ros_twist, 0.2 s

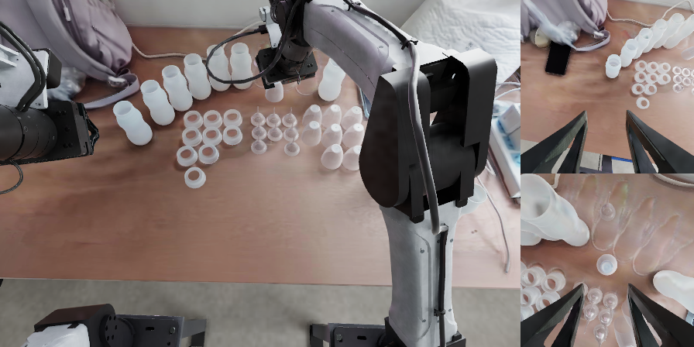R 510 -33 84, 35 15 -92, 36 -93 -1, 58. L 276 274 206, 53 11 -84, 19 -98 -1, 52. Camera 50 -10 564, 43 2 -90, 4 -100 -1

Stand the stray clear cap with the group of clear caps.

right_twist: {linear: {x: -0.001, y: 0.000, z: 0.003}, angular: {x: 0.00, y: -0.01, z: 0.01}}
right_gripper: {position: 0.059}
left_twist: {linear: {x: -0.013, y: 0.029, z: 0.020}, angular: {x: 0.02, y: 0.09, z: 0.07}}
left_gripper: {position: 0.053}
